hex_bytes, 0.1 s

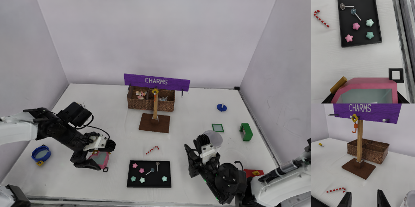R 134 523 363, -40 5 92, 92 -6 40, 30. L -187 576 343, 53 85 -1, -12 6 -99, 67. Camera 691, 1 67 75, 100 -2 0

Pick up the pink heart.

7EC74D7FE8717FA7ECAF28328357E17B880C86B535
